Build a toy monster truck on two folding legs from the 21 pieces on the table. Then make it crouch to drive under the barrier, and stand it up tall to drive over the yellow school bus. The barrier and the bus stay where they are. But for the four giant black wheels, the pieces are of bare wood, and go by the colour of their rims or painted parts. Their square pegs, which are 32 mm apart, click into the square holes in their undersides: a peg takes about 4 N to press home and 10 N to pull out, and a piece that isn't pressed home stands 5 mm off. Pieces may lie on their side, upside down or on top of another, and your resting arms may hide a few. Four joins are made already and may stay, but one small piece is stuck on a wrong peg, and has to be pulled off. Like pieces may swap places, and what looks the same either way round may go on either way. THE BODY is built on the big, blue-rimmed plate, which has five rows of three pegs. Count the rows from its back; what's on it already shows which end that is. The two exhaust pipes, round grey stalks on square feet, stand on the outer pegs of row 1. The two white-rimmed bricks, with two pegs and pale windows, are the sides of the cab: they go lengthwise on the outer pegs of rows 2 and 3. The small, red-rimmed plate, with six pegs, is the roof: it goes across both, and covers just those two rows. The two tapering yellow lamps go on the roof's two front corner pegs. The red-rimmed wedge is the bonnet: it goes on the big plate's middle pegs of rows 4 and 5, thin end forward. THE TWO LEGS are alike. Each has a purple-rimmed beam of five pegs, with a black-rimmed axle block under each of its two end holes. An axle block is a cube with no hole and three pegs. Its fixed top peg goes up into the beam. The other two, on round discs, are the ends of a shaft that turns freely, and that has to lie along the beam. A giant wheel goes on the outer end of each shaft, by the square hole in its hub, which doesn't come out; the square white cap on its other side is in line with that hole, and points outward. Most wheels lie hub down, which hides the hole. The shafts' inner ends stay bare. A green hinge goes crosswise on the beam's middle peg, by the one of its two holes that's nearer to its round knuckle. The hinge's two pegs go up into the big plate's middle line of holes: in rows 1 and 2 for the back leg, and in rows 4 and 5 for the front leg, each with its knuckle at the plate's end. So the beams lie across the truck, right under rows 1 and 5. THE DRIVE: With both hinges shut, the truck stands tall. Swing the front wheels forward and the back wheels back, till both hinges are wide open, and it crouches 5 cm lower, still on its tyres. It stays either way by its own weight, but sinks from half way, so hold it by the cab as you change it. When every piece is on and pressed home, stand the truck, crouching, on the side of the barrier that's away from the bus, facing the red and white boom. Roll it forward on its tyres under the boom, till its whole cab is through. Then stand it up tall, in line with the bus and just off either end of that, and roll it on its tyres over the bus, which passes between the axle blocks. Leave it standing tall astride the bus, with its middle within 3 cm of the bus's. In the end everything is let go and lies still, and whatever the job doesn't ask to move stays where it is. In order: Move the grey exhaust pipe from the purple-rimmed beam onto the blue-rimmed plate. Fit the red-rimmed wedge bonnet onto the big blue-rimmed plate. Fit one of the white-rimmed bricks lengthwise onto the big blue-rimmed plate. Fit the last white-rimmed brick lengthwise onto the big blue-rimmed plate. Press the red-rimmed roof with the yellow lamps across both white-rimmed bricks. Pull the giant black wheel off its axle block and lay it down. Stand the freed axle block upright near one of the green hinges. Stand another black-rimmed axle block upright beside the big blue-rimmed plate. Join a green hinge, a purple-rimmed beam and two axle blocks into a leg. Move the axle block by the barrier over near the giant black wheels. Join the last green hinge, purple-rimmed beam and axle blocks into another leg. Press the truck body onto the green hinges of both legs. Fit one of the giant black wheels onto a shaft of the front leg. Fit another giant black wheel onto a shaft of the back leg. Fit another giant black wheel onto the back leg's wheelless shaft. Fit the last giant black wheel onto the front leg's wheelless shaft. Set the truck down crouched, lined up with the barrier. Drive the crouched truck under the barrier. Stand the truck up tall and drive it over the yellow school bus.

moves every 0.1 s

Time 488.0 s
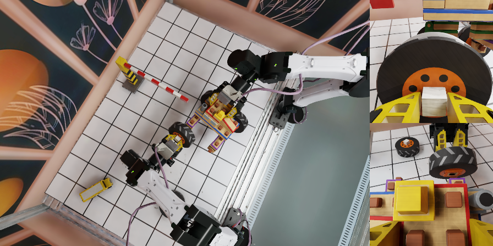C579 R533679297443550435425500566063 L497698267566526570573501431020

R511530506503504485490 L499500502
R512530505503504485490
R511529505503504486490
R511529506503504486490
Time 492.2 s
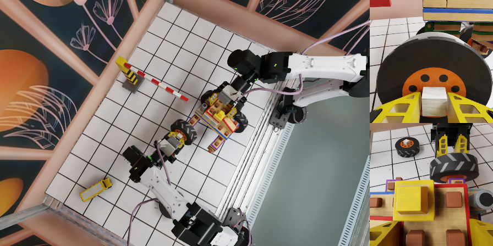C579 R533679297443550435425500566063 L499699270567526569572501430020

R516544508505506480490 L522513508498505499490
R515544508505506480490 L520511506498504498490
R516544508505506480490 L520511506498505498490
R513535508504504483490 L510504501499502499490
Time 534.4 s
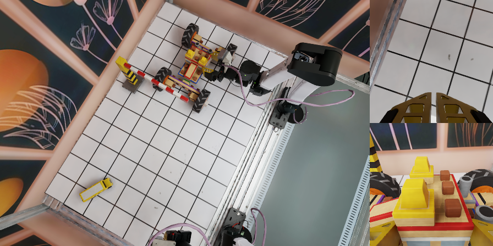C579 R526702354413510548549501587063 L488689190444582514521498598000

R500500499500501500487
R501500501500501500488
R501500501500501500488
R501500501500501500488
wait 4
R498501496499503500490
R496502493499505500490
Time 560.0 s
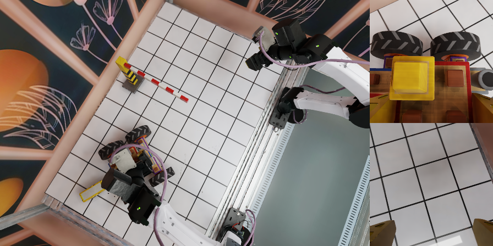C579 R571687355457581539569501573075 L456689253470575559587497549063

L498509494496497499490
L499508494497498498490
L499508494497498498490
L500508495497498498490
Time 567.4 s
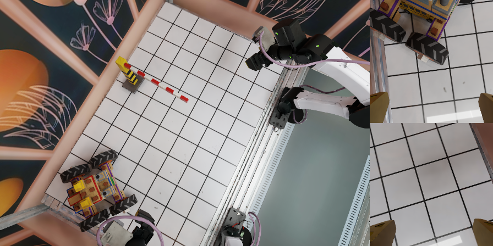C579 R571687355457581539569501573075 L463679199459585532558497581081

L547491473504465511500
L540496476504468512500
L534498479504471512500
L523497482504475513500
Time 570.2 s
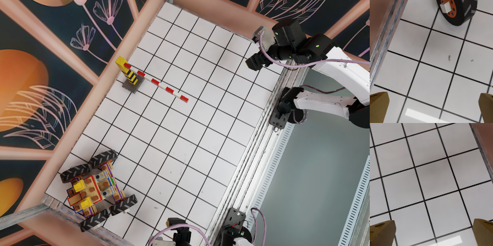C579 R571687355457581539569501573075 L487689190443581513520498598081

hold
hold
hold
hold
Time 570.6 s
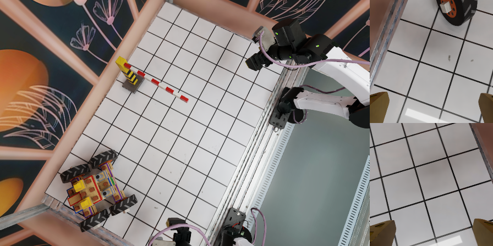C579 R571687355457581539569501573075 L487688190443581513520498598081

done
